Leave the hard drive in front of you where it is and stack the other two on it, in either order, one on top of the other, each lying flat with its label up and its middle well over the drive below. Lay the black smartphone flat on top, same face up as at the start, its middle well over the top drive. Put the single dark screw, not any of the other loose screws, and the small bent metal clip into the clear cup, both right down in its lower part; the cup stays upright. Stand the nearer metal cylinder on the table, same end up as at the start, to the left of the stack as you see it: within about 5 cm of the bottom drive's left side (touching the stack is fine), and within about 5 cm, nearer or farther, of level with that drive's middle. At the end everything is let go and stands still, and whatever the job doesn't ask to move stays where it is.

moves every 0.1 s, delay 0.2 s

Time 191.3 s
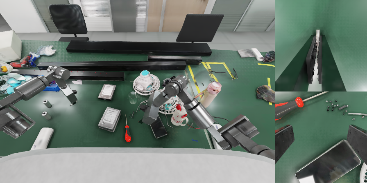C551 R509683347465593512528499596074e594640296 L384709387500600500570500429003e367615312 E500552

L500496500
L500492500
L499486500
L500482500
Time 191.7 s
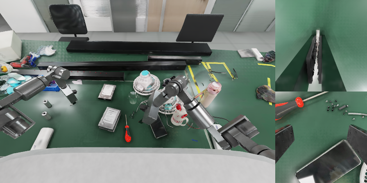C551 R509683347465593512528499596074e594640296 L384708387500600500570500429003e366615312 E500552

L500485500
L500489500
L500495500
hold
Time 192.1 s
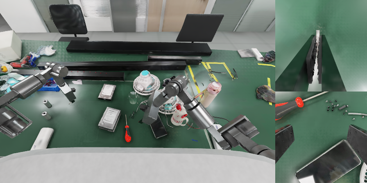C551 R509683347465593512528499596074e594640296 L384702386500600500570500429003e365614312 E500552

hold
hold
L505492500
L510485501
L520473501501500499497
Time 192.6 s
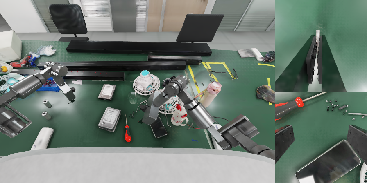C551 R509683347465593512528499596074e594640296 L384701386500600500570500429003e364614312 E500552

L529463501
L539470502501500498497
L547479502502500497497
L554490502502501497497
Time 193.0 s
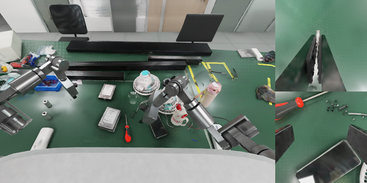C551 R509683347465593512528499596074e594640296 L394689387501600501571500430003e366612314 E500552

L557498502502501498497
L559499502503500498497
L559499502503500497497
L559499502502501497497
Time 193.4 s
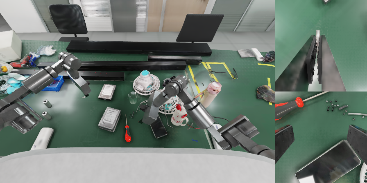C551 R509683347465593512528499596074e594640296 L417685388505600504571499430003e377614317 E500552

L559499502502501497497e540506503
L559500501503500497497e542506501
L559499502503500498497
L559500501502501498497
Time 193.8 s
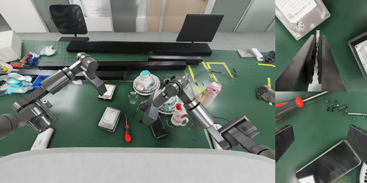C551 R509683347465593512528499596074e594640296 L443684389510599508571499429003e393615319 E500552

L560499501502500497497
L558498502502500497497
L555498501503501498497
L548497501
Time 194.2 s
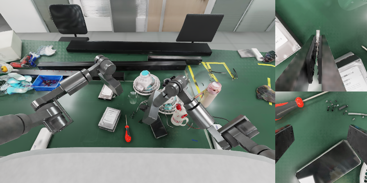C551 R509683347465593512528499596074e594640296 L468685389513599511571499429003e410614320 E500552

L542496501501500499497
L529495501e518484505
L518497501e508487505
L507498501
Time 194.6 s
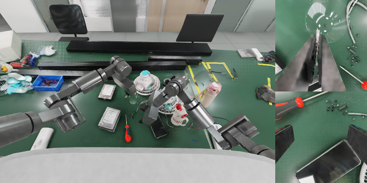C551 R509683347465593512528499596074e594640295 L488684389515598514571499429003e424610320 E500552

L503498500
hold
hold
L502501502
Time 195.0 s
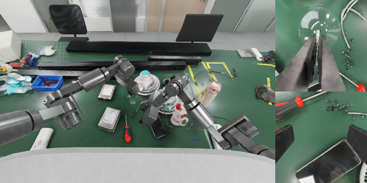C551 R509683347465593512528499596074e594640296 L491684390515598514571499429003e427606322 E500552

L504503504
L508506507
L511509509500500499497
L510514507
L506519505
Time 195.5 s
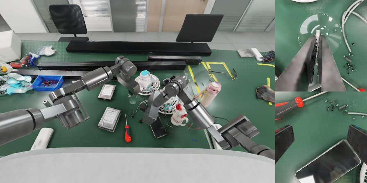C551 R509683347465593512528499596074e594640296 L493686392515598514571499429003e431604322 E500552

L503521502
L502522500
L501520500
L501515500
